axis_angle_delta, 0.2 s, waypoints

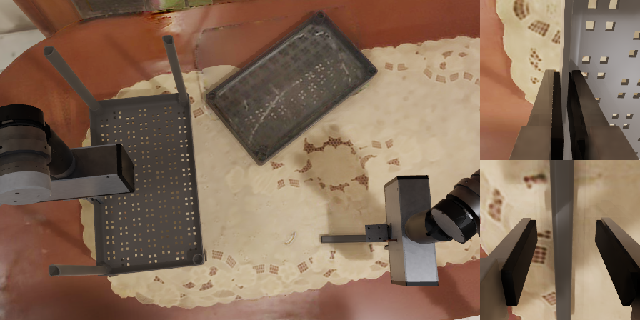R 344 -337 41, 0 -7 -100, 100 0 0, 31. L 406 149 103, -13 -1 -99, 10 -99 -1, 3. Camera 301 -69 872, 21 -2 -98, -1 -100 1

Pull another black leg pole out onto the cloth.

right position: -0.1 -0.3 1.1; rotation: 1.00 0.01 -0.01 9.6; gripper: 4.8
left position: 0.0 0.0 0.0; rotation: 0.41 -0.89 -0.21 0.4; gripper: 0.0
